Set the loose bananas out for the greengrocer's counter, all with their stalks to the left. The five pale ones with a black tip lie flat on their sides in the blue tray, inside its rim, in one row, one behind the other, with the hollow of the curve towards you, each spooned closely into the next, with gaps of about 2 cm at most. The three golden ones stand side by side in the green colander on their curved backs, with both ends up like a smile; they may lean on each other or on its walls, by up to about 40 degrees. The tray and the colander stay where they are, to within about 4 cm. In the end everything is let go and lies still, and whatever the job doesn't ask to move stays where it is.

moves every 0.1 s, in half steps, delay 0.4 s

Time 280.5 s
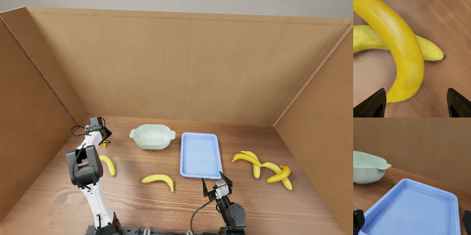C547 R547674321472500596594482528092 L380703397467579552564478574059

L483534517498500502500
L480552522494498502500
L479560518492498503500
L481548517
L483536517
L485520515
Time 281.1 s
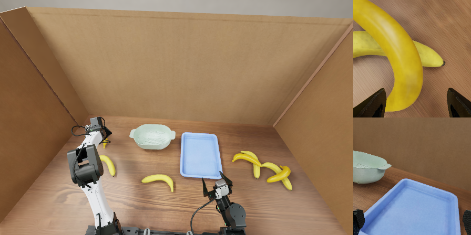C547 R547674321472500596594482528092 L377707400466578552563478574059

L491514513
L496508506
L500504504
L500502500498502502460
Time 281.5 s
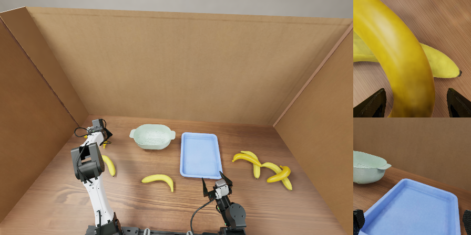C547 R547674321472500596594482528092 L374715403465579550562479576059

L500502500498502502460
L500502500498502500463
L502504500498502500465
L502502500498502500466
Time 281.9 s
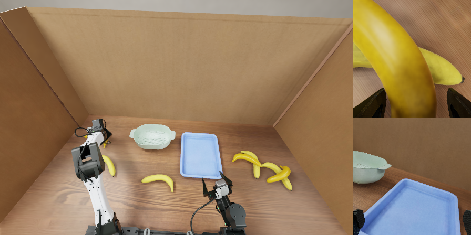C547 R547674321472500596594482528092 L374716404465579550562479576038

L502502498498502500466
R492498507496496502466 L504484500
R485496515490494505466 L508466501500504500490
R468494530481486509483 L512442501502506502490
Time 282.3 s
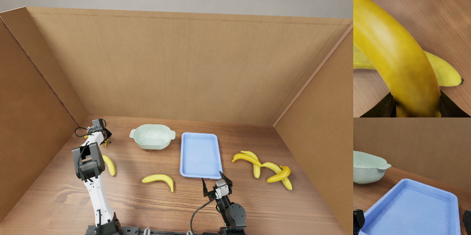C547 R547674321472500596594482528092 L373716404465579551562479576036

R453480540475480516500 L516422501506508504490
R443460544475476520500 L536408493511518507490
R437446547478474522500 L555394490517528511490
R439444543482474523500 L573408479519536513490
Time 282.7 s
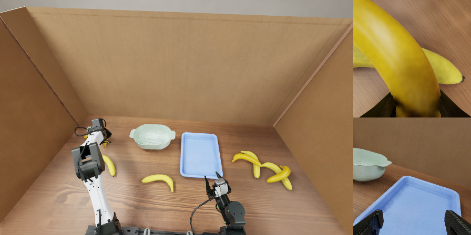C547 R545678323470507595594485531058 L374715403466581548563481576036

R443444540486474523500 L592438473515542511490
R445446536488476521500 L606468466509546509490
R444446534489476519500 L610482466505548510490
R446448532489476519500 L606476466507550510490
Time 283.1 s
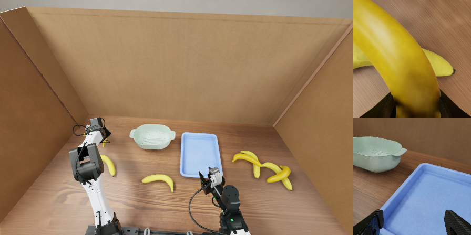C547 R538678331459523588591500542058 L376705401464575555569481570036

R448450532487478519500 L604468466511550509490
R446452532485476519500 L606462466513550511490
R446450532487476519500 L608462466513550511490
R446452532487476519500 L610464466511550511490
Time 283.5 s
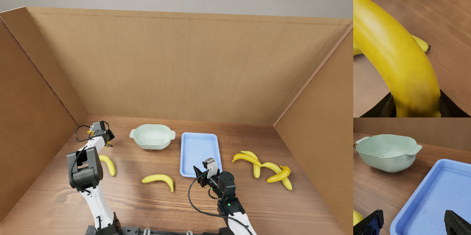C547 R531677336449530581586513549058 L388704396472572564583484554036

R446452532487476517500 L610466464511552511490
R444454532485476517500 L607466462513552511490
R444452532487476519500 L609468460513552511490
R444452532487478519500 L609468460513552511490
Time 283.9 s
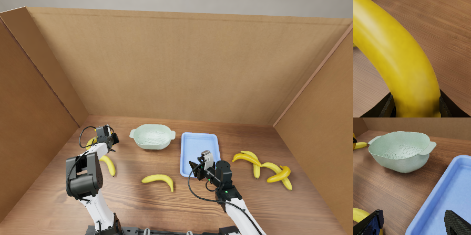C547 R525675342440535572580526554058 L400701391482567572593488534036

R446454530485478519500 L609470460513552509490
R446454530485476519500 L609470458513552509490
R446454530485476519500 L609472456513552511490
R446454530485476517500 L609472454513552511490
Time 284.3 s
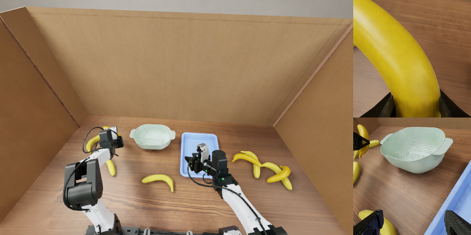C547 R519674347432539562573538557058 L412697387494562578599494513036

R446456530485476517500 L609472454513552511490
R446454530485476519500 L607472452513552511490
R446456530485476519500 L607472452513552511490
R444456528485476519500 L607474450515552509490
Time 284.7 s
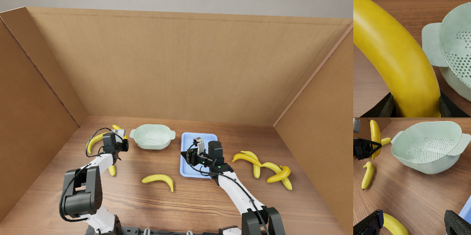C547 R513673352424541551565550557058 L425694382508558581600500490036

R444456528485476519500 L606476448513552509490
R446458526485476519500 L604478446513550509490
R446460526485476519500 L604478444513550509490
R446462524487478517500 L604482442511550509490
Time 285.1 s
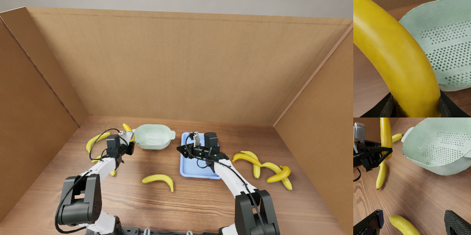C547 R507671357417541539556561556058 L438690378522555581595508469036

R445464520487478517500 L602484440511552511490
R449466516491482515500 L596484441509550509490
R453470512495486512500 L584486444509544507490
R458474507497488510500 L575486450508538505490
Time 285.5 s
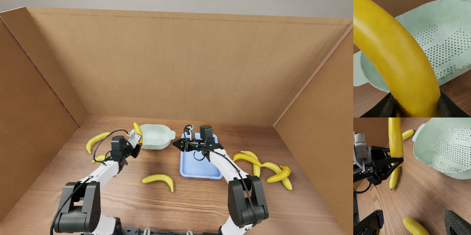C547 R501669363412539527547570553058 L452687373536552578585517450035

R468474506499490508500 L555488458506528502490
R473476508501492508500 L549490460504526502490
R474476506502492506500 L545488463504524500490
R472478506502492506500 L545486463506524500490
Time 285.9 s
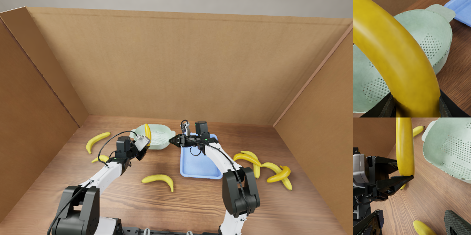C547 R495668365409536520541576551058 L463685369547552572572524435035

R472476506504492506500 L544482467506522498490
R474478504502494506500 L542482467506520498490
R476476504502494506500 L540484467504520498490
R476478506504494506500 L538482467504520498490
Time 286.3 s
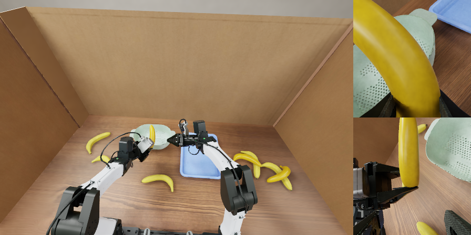C547 R493669365409536519540577550058 L467685367551552568566527430035

R475478508506494506500 L538480469506518498490
R477478508506494506500 L534478473506516496490
R480476507506494506500 L528478476506514496490
R484474507506496506500 L522480478504512496490
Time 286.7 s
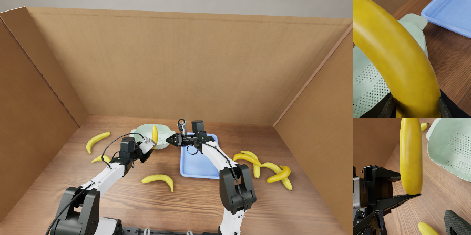C547 R492669365408536518540578549058 L469685365553553566562528427035

R484474507506496506500 L522480478504512494490
R484476505506494506500 L522478478504510494490
R484476505506494504500 L523478480504510494490
R486480503504496504500 L519484483504508494490
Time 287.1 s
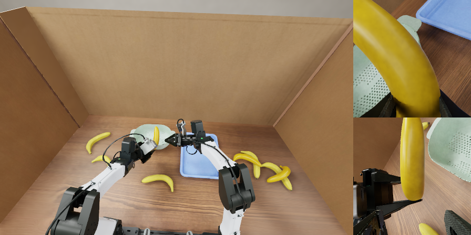C547 R491669366408535517539578549058 L471685364554553565560530426035

R492488499 L513496487500506496490
R496496498 L505506490
L503508492
L500508494
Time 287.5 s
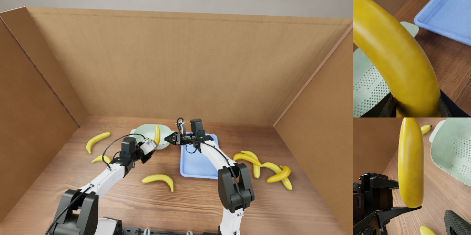C547 R489667367407534517537577552058 L473682363557550565558531425035

L500508496
L498506498
L498504500
hold
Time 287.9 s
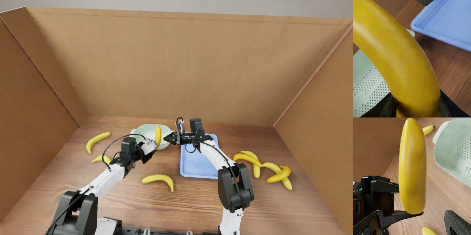C547 R489666366407533517537577552058 L474682362559550563557530423035

hold
hold
R482508503500502496500 L500500500
R462516507500504494500 L502500500
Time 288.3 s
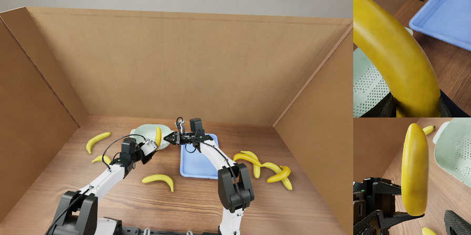C547 R489666366407533517537577552058 L474682362559550563557529423035

R449524510499506488500
R449528514497510484500
R461528519497512486500
R469526520497512490500
R481524519497512492500
R487518517500510494500
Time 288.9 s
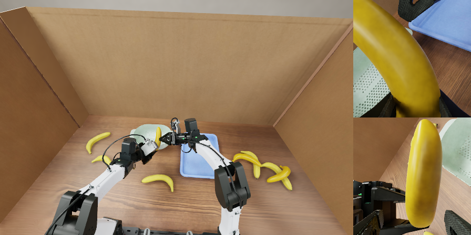C547 R480668366408536515538576552058 L474682361559550563557529423035

R497510514500508496500
R501506512502506496500
R505504510502506498460
R505504508500506498460
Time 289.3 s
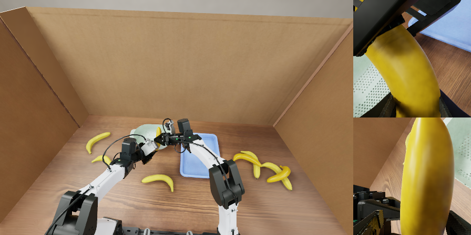C547 R475671367409539517542576550058 L474682361559550563557529423035

R502504504500504498462
R502504502500502498467
R502504502500502498468
R502502502500502498468
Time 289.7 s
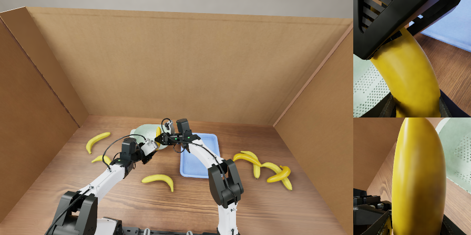C547 R475672369410540519544575550034 L474682362559550564557530424035

R502502502 L500502498500502500524
L500502500500502500524
L500502498500502500520
hold
hold
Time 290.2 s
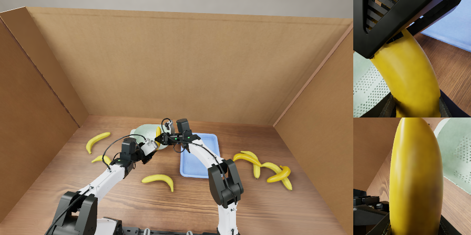C547 R475672369410540519544575550033 L474682362559550564557530424038

hold
R502502498507500510490 L481486483498502500500
R502506496511500519490 L459472467496502500500
R505516490505500516490 L466466470
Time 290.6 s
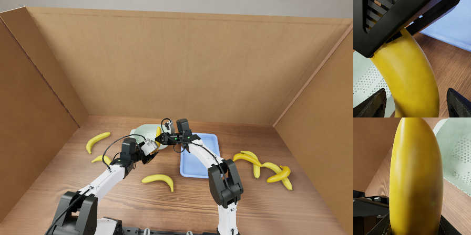C547 R475672369411540520545574549033 L474682362559550564557529424058

R512516495505504520490 L464458481492512499500
R510514497514504529490 L457456489480520499500
R512518497510504529490 L455446511478528500500
R512534495498502522490 L468440534482534497500
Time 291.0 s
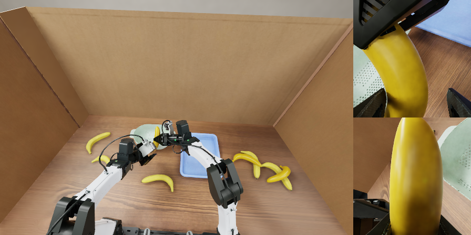C547 R473672369408532521538574556033 L470680357559553562557527423059

R512554495489500513490 L475444546486538497500
R512552497487500509490 L479450546490536497500
R512542497488500507490 L483458541500528496500
R512532497492500505490 L491472539500526498500
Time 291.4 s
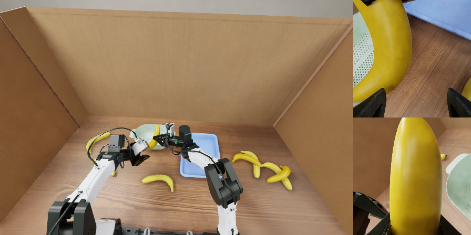C547 R472668370404510527526568568033 L462678354563566541550506414059

R510534497492500505490 L497482534496522498500
R510534497494500502490 L499488536496520498500
R510538497492500501490 L498492530500514498500
R510536497492500501490 L502492524506508498500
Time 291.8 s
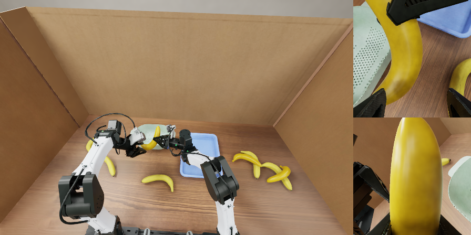C547 R472670370404504527522570568033 L460674357569569521536493407059

R510532497494502500490 L507494520508504497500
R510532497494502500490 L511496515506502498500
R510534497492502499490 L509498515
R508528499494500498490 L509498509
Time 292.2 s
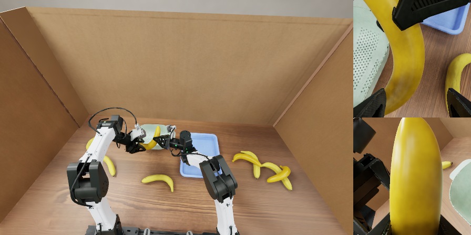C547 R472670371404501527520569569033 L460675361570570512529488405059

R506514502 L508500505
R506504502 L508500505
R506498502 L506500506
R504500502 L508500505
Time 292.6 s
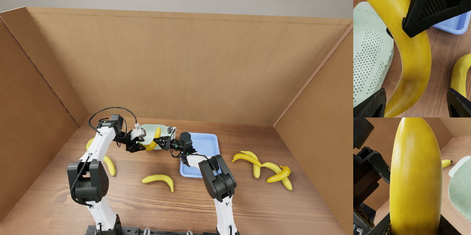C547 R472674370404502527520571567033 L460675362570570514528491405059

L506500506
L504500506
L502498504
L500496504
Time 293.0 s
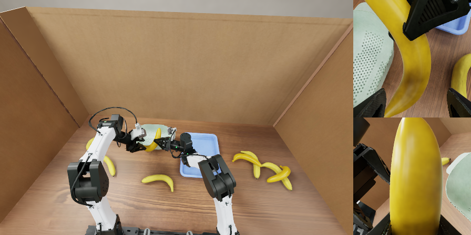C547 R473674370404502527521571567033 L460674362570570514528491404059

L500494504
L500494504
L500494504
L500496502
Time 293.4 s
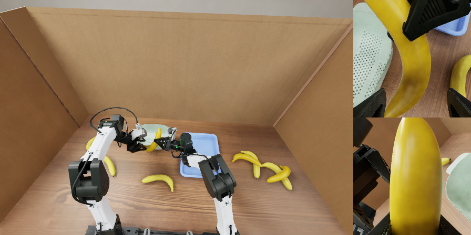C547 R473674370404502527520571567033 L461675362571570513528490405059

hold
hold
hold
R502500502 L514514501500500496500
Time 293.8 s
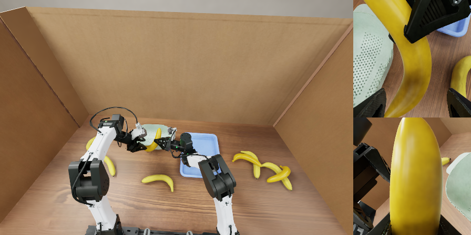C547 R473675370404502527520571567033 L461675363571569514528490405059

R502504502 L528528502498500494500
R502504502 L540544493491498491500
L541558483485498487500
L537554481483496489500
L533546482485496491500
L525538482486498495500
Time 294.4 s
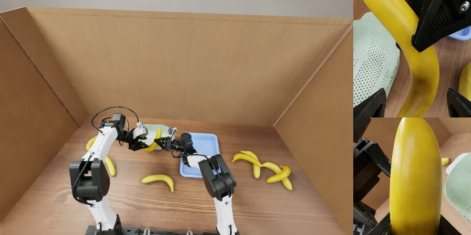C547 R473675371404502527520571567033 L465676366572567517527495404059

L517534481486498497500
L507526485488498499500
L503526484490498499500
L501524484490498501460
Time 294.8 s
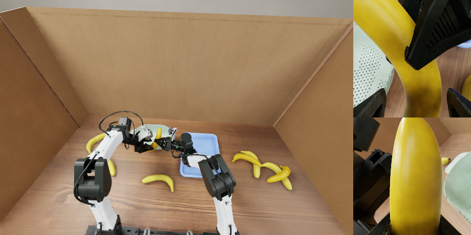C547 R473675371404502527520571567033 L471681366575564516527492404059

L501524482490498501460
L499522484492500501461
L499522484492500501463
R498496498 L499520484492500501463
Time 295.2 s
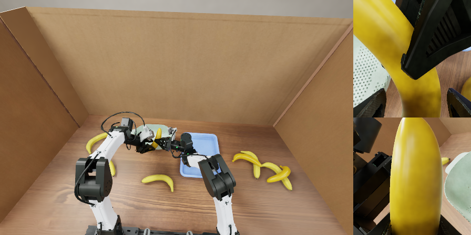C547 R473675371404502527521571567033 L472682366576564516528490404040

R498492500 L497516486494500500463
R498488502502502500526 L497512488
R498484502504502502526 L497508492
R498482504504504502521 L498504494
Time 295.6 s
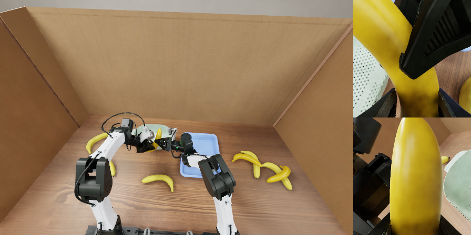C547 R473676370404503527520572566033 L472683365576564515529488405039

R498484504 L499492508
R500486502 L499490508
R500488502 L499490508
R518482495504500500500 L494486521509500507490
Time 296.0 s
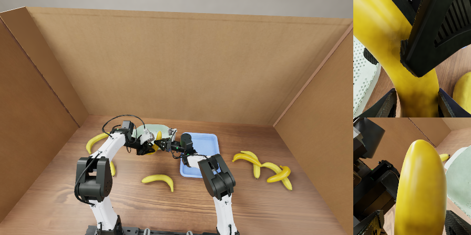C547 R473677370404503526520572566057 L472686363576564512528484405039

R537476489506498500500 L491482535513502513490
R559482482508496497500 L486484549516504521490
R579500478506496494500 L484496555516506525490
R582518476507492487500 L482508555514506529490
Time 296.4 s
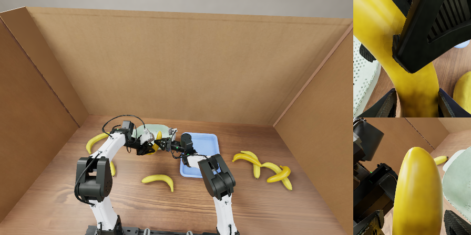C547 R473676371404503528521572566057 L472686363575565512528485405039

R580526474509486483500 L480510556514508531490
R576526474516482479500 L480510554514506531490
R576524474522480476500 L480512554514506531490
R576520474528478474500 L480514550512506529490
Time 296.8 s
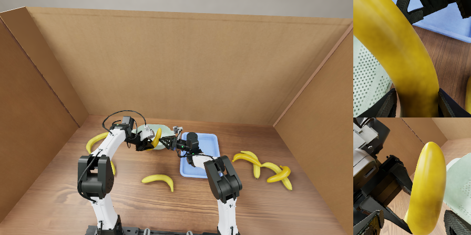C547 R484673371405503530524569568057 L469684370569571515527494404039

R575514480536476473500 L479514548510506527490
R573498489546476473500 L481514542510504525490
R572484499554476474500 L483512539510504523490
R572478503560476471500 L487510537510504521490
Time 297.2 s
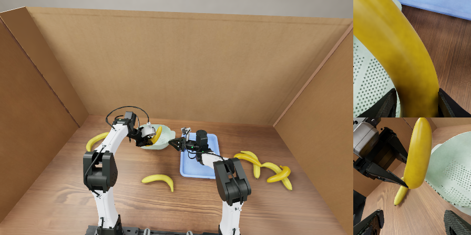C547 R498680369405518525530567568057 L467686377558580517523503403039

R573480507560476471500 L487508539510504521490
R575486508558476468500 L487508537510504521490
R577500514554480466500 L485506537510504521490
R580516518549482462500 L485508539510504521490
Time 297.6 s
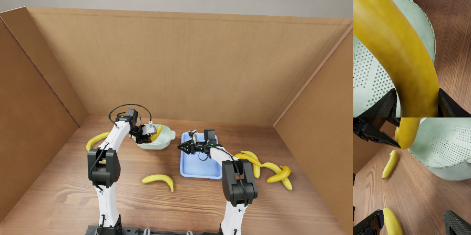C547 R511684366408533519536559573057 L464688382549585519520510403039

R584532518539484459500 L485508541510504523490
R583540516531486458500 L485510539510504523490
R585544516525488456500 L485510539510504523490
R585542514521490456500 L485510539510504523490
